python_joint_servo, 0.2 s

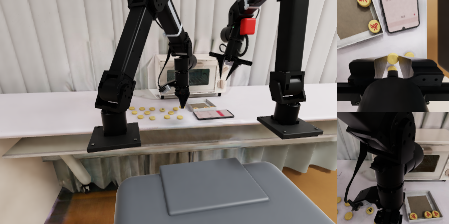R joints 4 98 72 -67 -17 35, 280 -169 161, -11 27 -96, 53 83 18, 22. L joints -41 125 82 -47 2 -116, 296 -4 42, -8 -4 -100, -98 20 7, 24. Camera -470 174 352, 91 -14 -40, -15 -99 0
right.servo_j([0.074, 1.712, 1.250, -1.174, -0.298, 0.610])
right.gripper.move(0.022)
left.servo_j([-0.714, 2.186, 1.430, -0.823, 0.031, -2.033])
left.gripper.move(0.024)

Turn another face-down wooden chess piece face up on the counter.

right.servo_j([0.111, 1.713, 1.251, -1.164, -0.298, 0.648])
right.gripper.move(0.023)
left.servo_j([-0.613, 2.217, 1.508, -1.108, 0.338, -1.726])
left.gripper.move(0.014)
